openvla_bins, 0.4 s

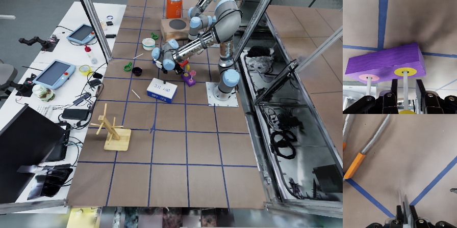R 171 -562 1378, -5 47 88, 67 66 -32, 13. L 95 -367 1266, 67 24 70, -17 -88 45, 28. Camera 1014, 5 -47 -88

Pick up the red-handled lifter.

128 128 127 128 128 128 0 128 128 128 128 128 128 83
